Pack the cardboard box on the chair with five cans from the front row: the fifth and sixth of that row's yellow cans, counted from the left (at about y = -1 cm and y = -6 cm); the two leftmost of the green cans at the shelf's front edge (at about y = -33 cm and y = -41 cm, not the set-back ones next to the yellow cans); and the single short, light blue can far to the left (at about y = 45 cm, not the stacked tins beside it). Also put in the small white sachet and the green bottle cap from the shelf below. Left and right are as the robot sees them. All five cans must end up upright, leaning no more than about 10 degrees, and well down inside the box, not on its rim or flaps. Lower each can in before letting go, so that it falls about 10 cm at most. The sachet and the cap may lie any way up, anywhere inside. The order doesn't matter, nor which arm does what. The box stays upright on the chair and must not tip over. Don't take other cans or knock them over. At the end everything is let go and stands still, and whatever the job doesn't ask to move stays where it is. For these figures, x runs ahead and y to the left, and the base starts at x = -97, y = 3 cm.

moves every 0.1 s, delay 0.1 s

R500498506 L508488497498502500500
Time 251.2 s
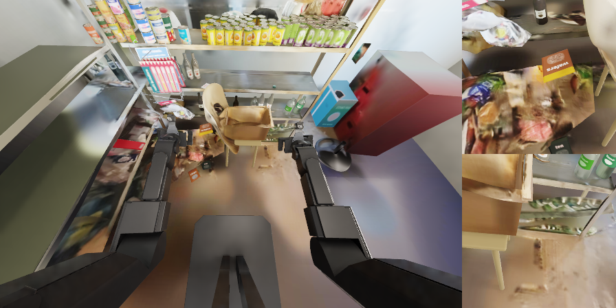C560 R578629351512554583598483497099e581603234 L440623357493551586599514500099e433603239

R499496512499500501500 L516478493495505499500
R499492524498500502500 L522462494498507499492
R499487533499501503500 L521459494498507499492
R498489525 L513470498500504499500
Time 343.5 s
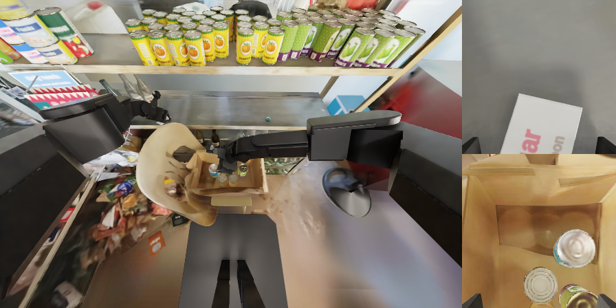C561 R485631311443582505508500600066e581555302 L407635383515587547596500471066e417549301

hold
L498501500
L498501500
L499502500
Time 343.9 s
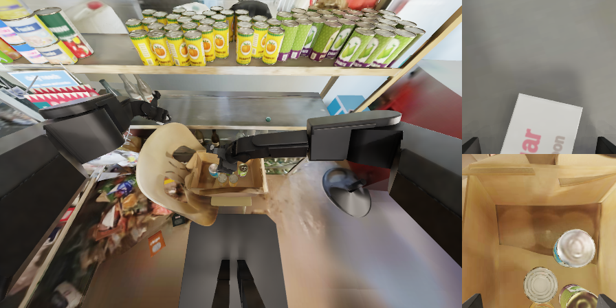C561 R485631311443582505508500600066e581555302 L407635383515587548596500471066e417549301

L498501500
L498501500e498501498
Le496501497
L502500502501498497500
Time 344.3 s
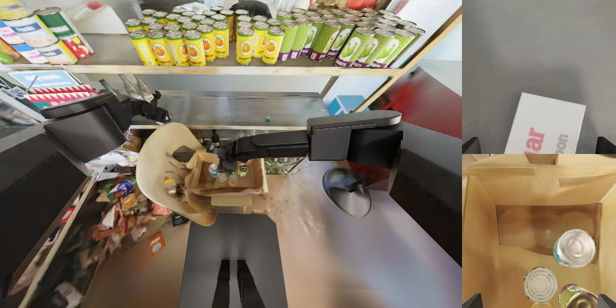C561 R485631311443582505508500600066e581555302 L407634384514587548596501471066e418548301

L500503498
L499503498
L501502500
L505502500
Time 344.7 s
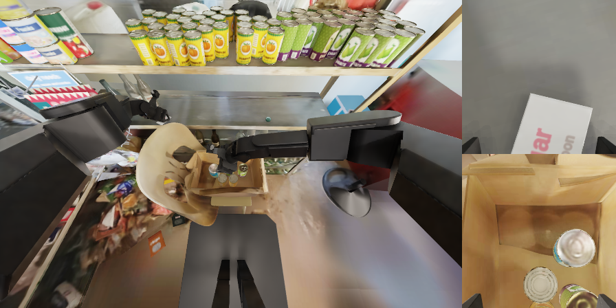C561 R485631311443582505508500600066e581555302 L406634384514587548596500472066e418548301

L501502500
L501502500
L503503500
L502503500
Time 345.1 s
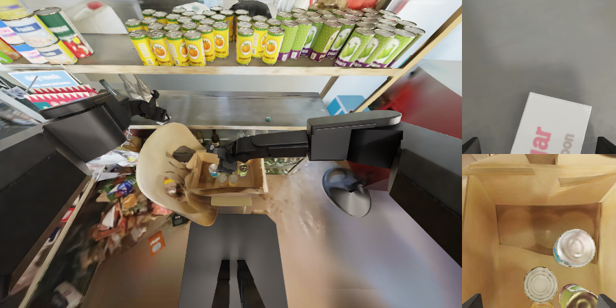C561 R485631311443582505508500600066e581555302 L406634384514587548596500472066e418548301

L502504500
L500504500
L500504499500500501495
L499503500500500500495
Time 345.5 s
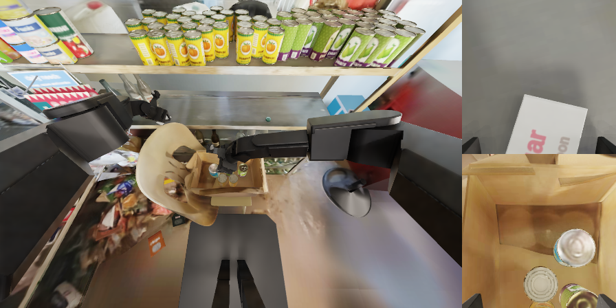C561 R485631311443582505508500600066e581555303 L406634384514586548596500472065e419549301

R501503500 L500502499500500500490
R500502500 L499502499500500500490
R501503500 L499502499499500501490
R500502499 L499502499499500500490
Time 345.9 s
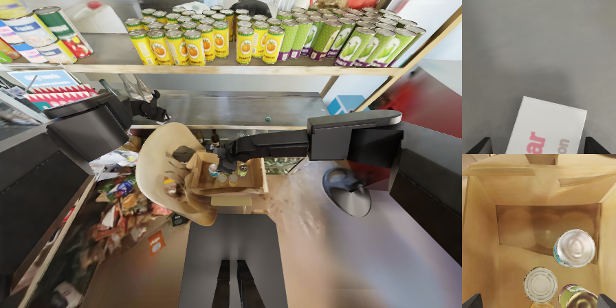C561 R485631311443582505508500600066e581555303 L407634384514586549596500472051e419549302

R500502499 L500502499500500500490
R500502500 L499501500500500500490
R500502500 L500502499500500500490
L500502500500500500495
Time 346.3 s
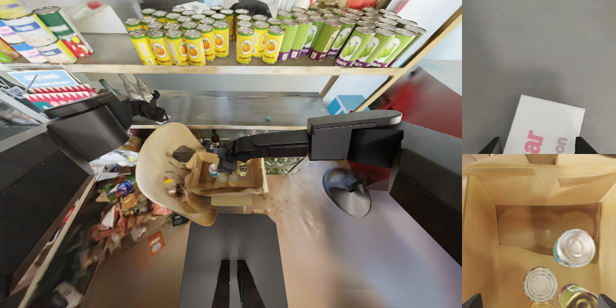C561 R485631311443582505508500600066e581555303 L406634384514586548596500472042e419549302

L500502499500500500495
L500494499499500500495
L500487499499500500505
L500479500e452493475
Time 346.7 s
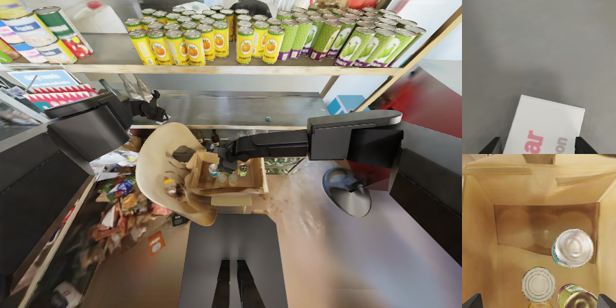C561 R486631312443582505509499600066e581555302 L406634384514587548596500472041e417548301

R501497496 L500472501e444491471
R498496495 L505468502504502496500e451491474
R497497495 L507471504504504498500
R497497495 L511482505502503498500
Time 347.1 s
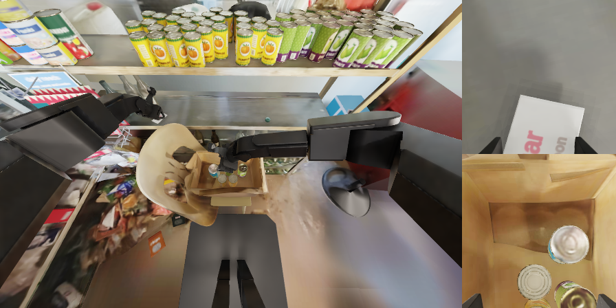C561 R486633313443582506509499600066e581555302 L403629382511588547597501475041e405548294

R498497496 L511489505502503498500
R497497495 L503491504
R498498497 L501492504
R499499498 L502492504
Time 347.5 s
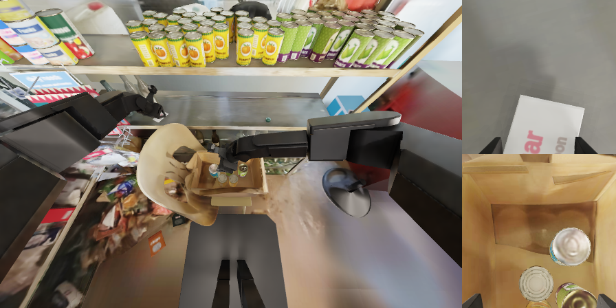C561 R486632312443582506509499600066e581555302 L406627383513587547596500472041e404547293

L501492504
L501494502
L502495502
L501495502
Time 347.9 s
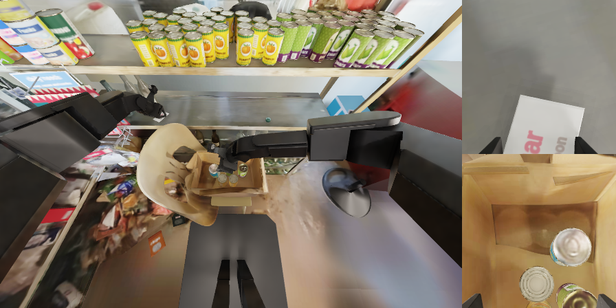C561 R486632312443582506509499600066e581555302 L407627383514587547596500471041e404547293

L498496501
L498496501
L498496501
L499497501
L500497501
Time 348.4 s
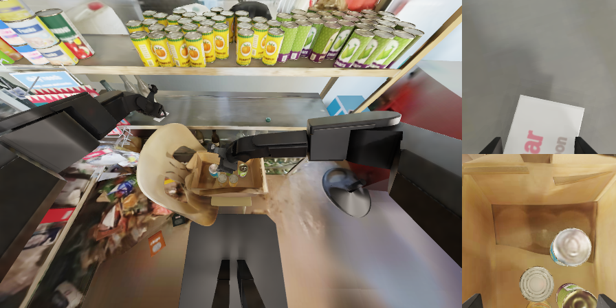C561 R486632312443582506509499600066e581555302 L407627383514587547596500471041e403547293

L500498501
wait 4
R508498505500506499500 L513497499
R517498512500512499500 L527495498500499500500
R522496513499515500500 L543494496
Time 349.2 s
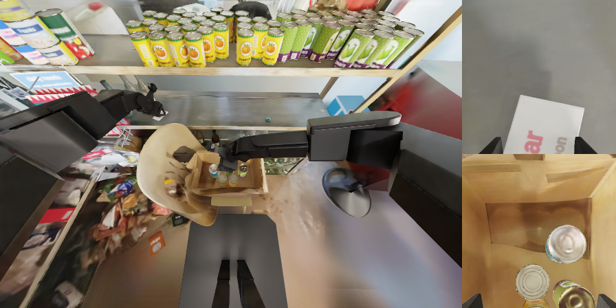C561 R487632313444582509513498599066e582555302 L407625384511587548597502475041e403547293

R529497516498518500500 L549500492499503498500
R526494518499518501500 L547503490
R524493517499517501500 L546500491
R523494515498516500495 L545499492500502498500
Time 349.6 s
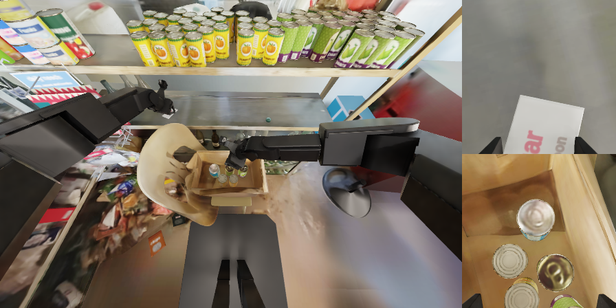C561 R498632320449583522536498593066e590556298 L422621384511587549597502475041e401549291

R524494516499516500495 L547500492e506514498
R524494517499517501500 L548502490499502499500
R524495515498517501500 L552502491
R523495515499516501500 L552499492499503499500
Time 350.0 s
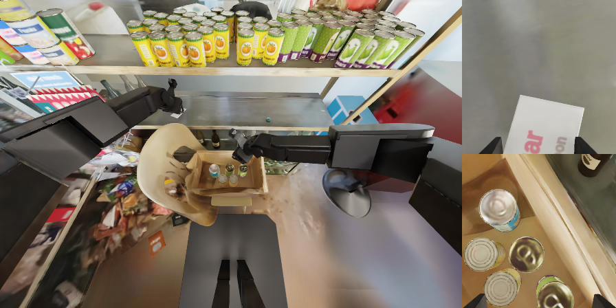C561 R508631327457584532557498582061e596557295 L435619382510586549597501477041e403551291

R522495515499515501500 L548499493
R522495515499515500500 L547500491500502499500
R522496515499515500500 L546500490
R520495514499514501495 L547503486499502499500
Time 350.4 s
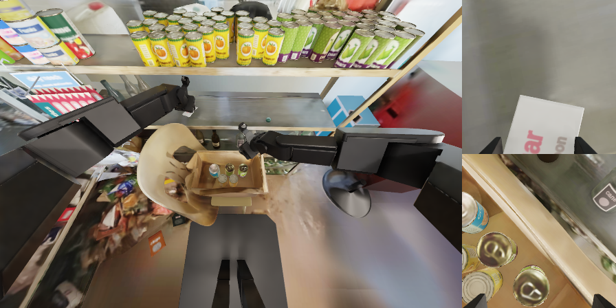C561 R517631333465585540573498569061e599558292 L450616382510586550598501478041e408554293

R521496514499514501495 L546506483499501500500e518519501
R522496514499514501500 L546508478498501500500e518521498
R522497514499513501500 L547509475498500497500
R522497514498513500500 L542506476
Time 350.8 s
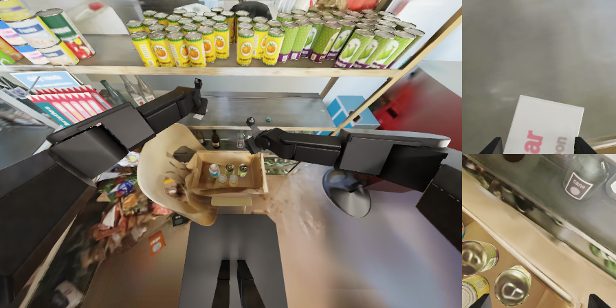C561 R524629338472585545584498555055e601558291 L464617377508587549598501481041e414559294

R523497515499514500500 L539506474500500499500
R523498516499514500500 L538508470499499500500
R523500514499513500500 L541511466
R522499514499513500500 L541511467499501499500
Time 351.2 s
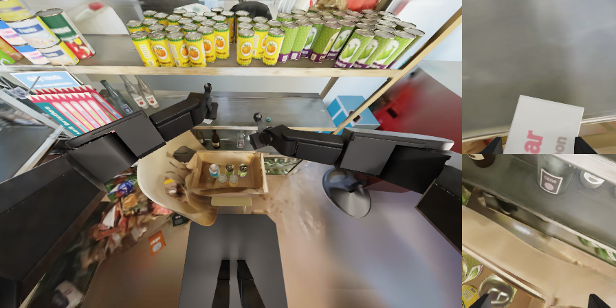C561 R531629343480586547592499540055e603559290 L476617369506586550599501486041e419564294

R522499513499513500500 L538510468
R521498514499512500495 L538512467498501499500
R520499513499511500495 L537512467498500499500
R520499515499511500500 L536513467e523522492
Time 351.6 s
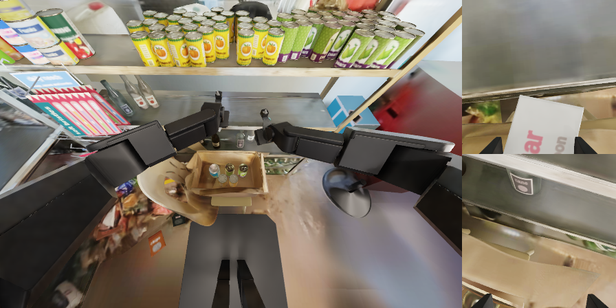C561 R537628347488586549596498526052e603559289 L487619360505586551599501489041e425569293

R519499515498511501500 L536515466499501499500e523522490
R518498519499511501500 L534519463
R517497522499510500500 L532517466499501500500
R516497524499509500500 L531518466
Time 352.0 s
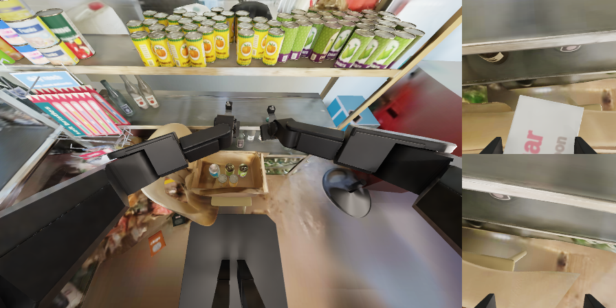C561 R545629352495587548599498514050e603559289 L498623349504586551600501491041e433575291

R510494526499507501500 L531519465
R507491528500506501500 L529521464
R507491528501505501500 L528521466498501499500
R506493525500504501500 L527524468
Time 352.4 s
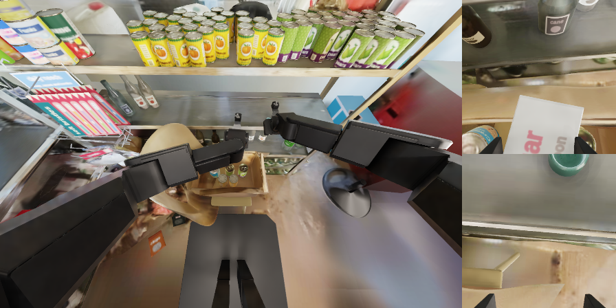C561 R550629359499588547600498506050e601558291 L507629339503586551600501491041e440581288

R506494524499504501500 L525528470
R505492524500504501500 L516536475
R504492523500504501500 L511541479
R502493520 L505543484497498501500e515522472
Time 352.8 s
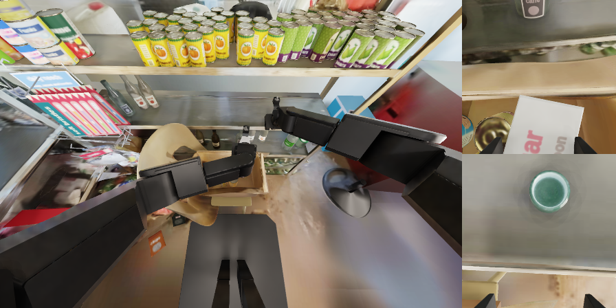C561 R552629366501589545600497503050e598556294 L515639331505585552599500489041e447588282

R502493520 L502544489497498501500e514519473
R502493518 L499544492498498501500
R502493517 L498543492497498501500
R500493512 L498530491496498501500
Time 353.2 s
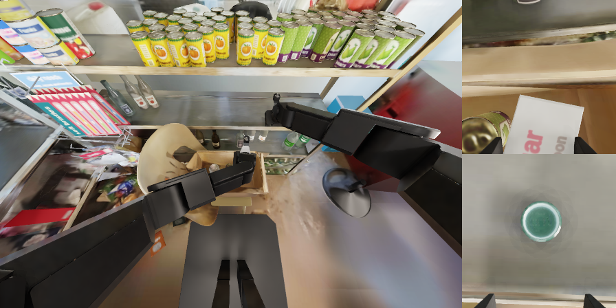C561 R553629371501589545600497503050e596555296 L516653330505585552599500490041e451594274

R500493511500502501500 L499526491496499501500
R499493510 L502525493
R498493511 L500527491
R498493510 L500525488497499501500
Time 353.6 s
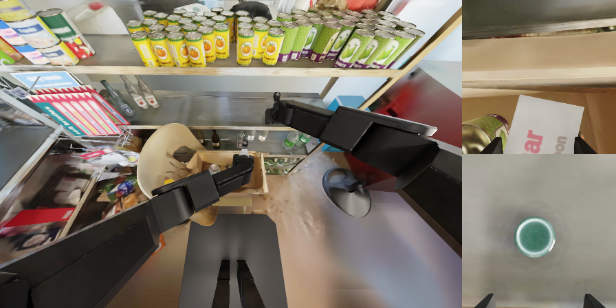C561 R554629374502590545600497502050e594555297 L516661331505585552599501490041e454595272

R498494509 L500521489
R499493509 L502517490
R499493508500501502500 L502513490
R498494507 L502512490
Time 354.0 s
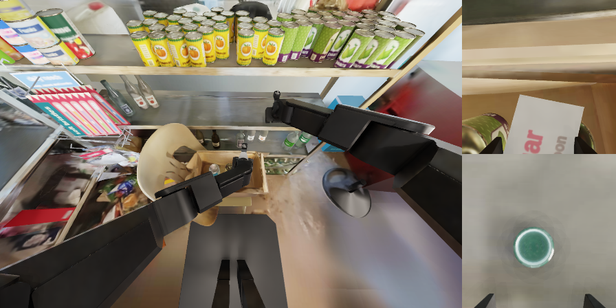C561 R554629375502590544600497502050e593554298 L515667330504586552599502490041e456596271

R498493506 L503512490
R497493506 L503514489
R497493507 L503514489
R497493507 L502513489
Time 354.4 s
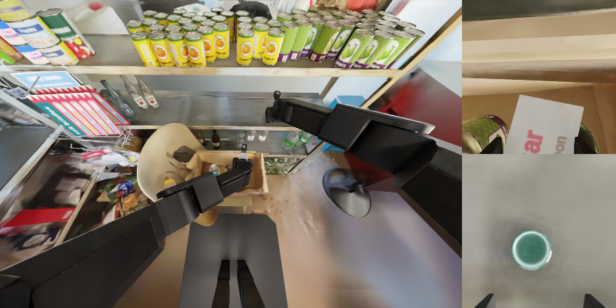C561 R554629376502590544600497502050e593554298 L516669331504586552599501490041e457596270

R498494505 L502509489
R498495503 L502507489
R498496503 L504506489
R499496503 L504505490
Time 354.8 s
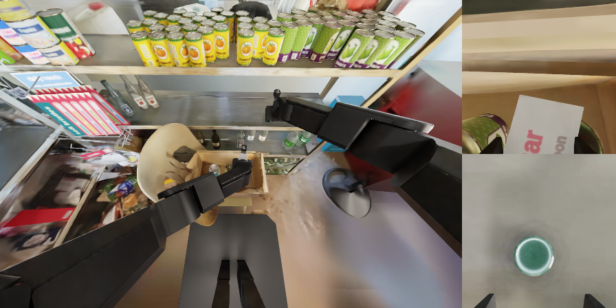C561 R554628377501590544600498501050e593554298 L515671330504586551600502490041e458596270

R499497502 L504505490
R500498501 L503505490
L502504492
L501502496
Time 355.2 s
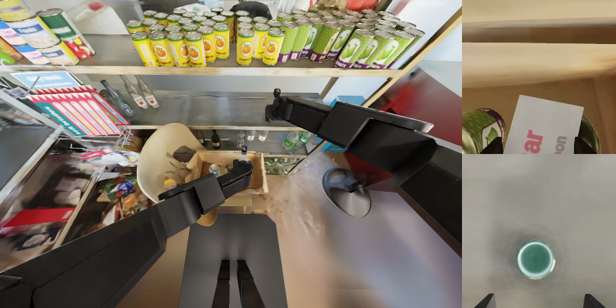C561 R554627377501590544600498501050e592554299 L516672328504587550600501490040e459597269

hold
hold
hold
hold
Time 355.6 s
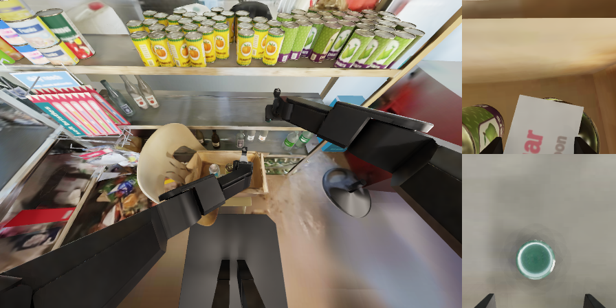C561 R554627377501590544600499501050e592554299 L516672328504587550600501490040e459597269

hold
R499502508 L500499500500500500525
R498505516 L500499500500500500525
R500507517 L500499500500500500516
R504507515
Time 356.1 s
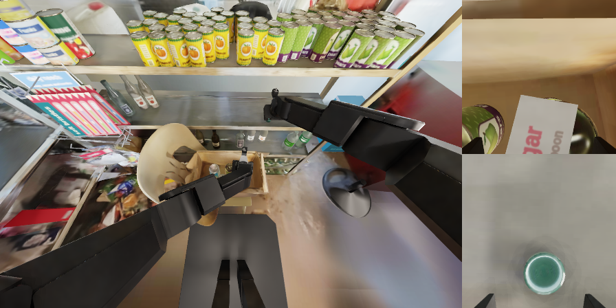C561 R552629380499590544600499503050e589554300 L516672328504587550600501490063e459597269

R507509508 L500487500
R507509504 L500474500
R503508501 L505460504503502498500
R501508499 L501456506503502499500
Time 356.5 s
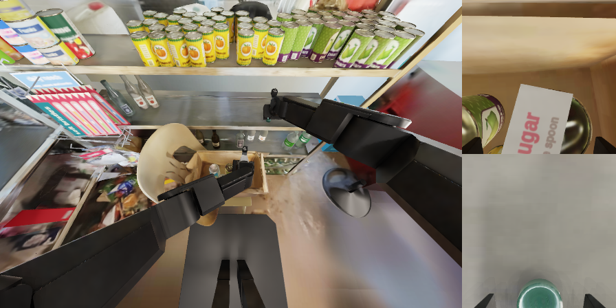C561 R553632384501590544600499501050e584554302 L516668326503588547600501492064e457597269

R501507498 L500459508504502499500
R502506498 L503454512505502499500
R501505497 L502452511504502499500
R501504496 L503455511505503499500
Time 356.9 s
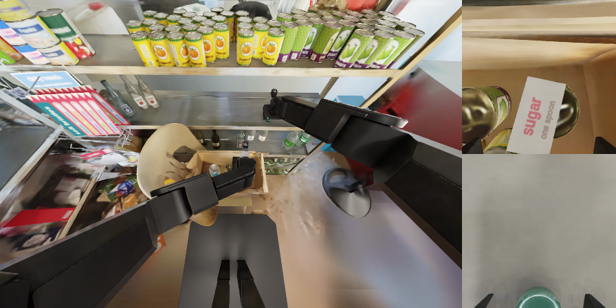C561 R553633385501589545600498501050e583554302 L516656325503589546600500493064e453595272

R500504496 L501456510505502500500
R499504496 L500455508504502500500
R500504496 L502459509504503499500
R499504496 L500463510505502499500
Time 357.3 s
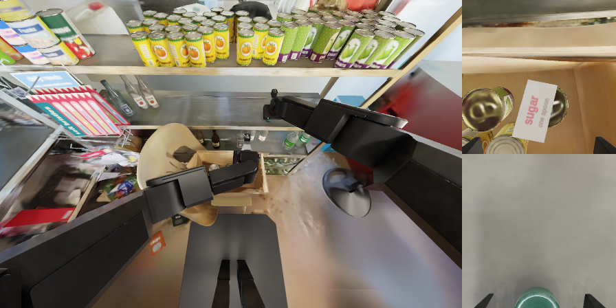C561 R553633385501589545600498501050e583555302 L517642325503589546600500493064e450591278

R500502497 L499468507504501500500
R500500499499500500495 L499478506503502500500
R500498500499500500495 L499486508504502500500
R500498501500500500490 L496493505
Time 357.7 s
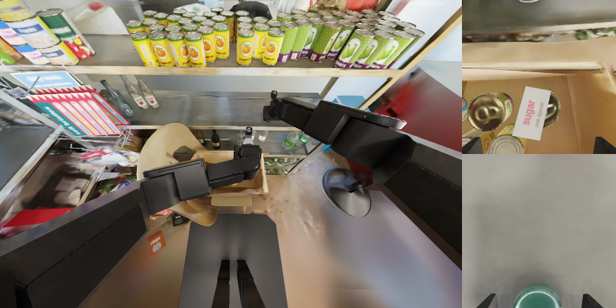C561 R553634384501590544600499501047e583555302 L518634326505588547600499492064e449588282

R500498501500500500490 L496494504
R500498501500500500490 L497494504
R500498501500500500490 L497494504
R500498501500500500490 L497494505
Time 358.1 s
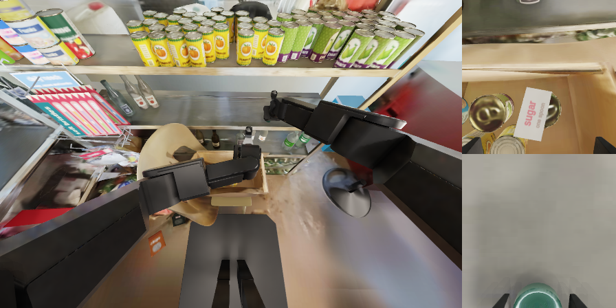C561 R553634384501590544600499501031e583555302 L517634326505588548600499492064e449587283

R500498501500500500490 L499495504
R500499500500500500490 L500496503
R500499500500500500495 L500498501
R500499500500500500495
